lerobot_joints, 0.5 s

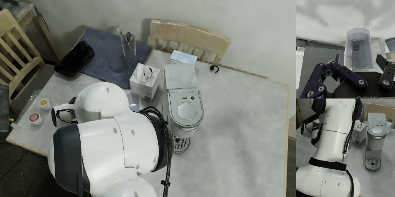R joints 10 43 29 -113 -96 110 144, 595 218 73, 62 -55 -55, 66 75 0, 89. Camera 157 -8 946, 49 15 -86, 29 -96 0
{"j1.pos": 9.7, "j2.pos": 42.5, "j3.pos": 29.2, "j4.pos": -112.7, "j5.pos": -95.9, "j6.pos": 109.8, "j7.pos": 144.3, "grip.pos": 100}

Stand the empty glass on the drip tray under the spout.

{"j1.pos": 9.1, "j2.pos": 44.5, "j3.pos": 27.2, "j4.pos": -110.7, "j5.pos": -99.3, "j6.pos": 111.9, "j7.pos": 144.2, "grip.pos": 99}
